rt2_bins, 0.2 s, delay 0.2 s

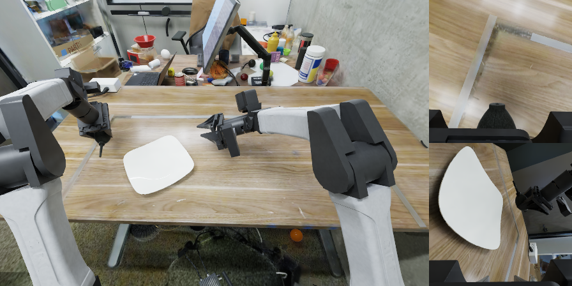R 498 81 94, -2 95 -32, 30 31 90, 33. L 493 434 66, 47 13 -87, 29 -96 1, 43. Camera 13 24 542, 69 2 -73, 2 -100 -1

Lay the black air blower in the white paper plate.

0 128 128 128 128 128 128 143 121 105 131 129 127 128 120
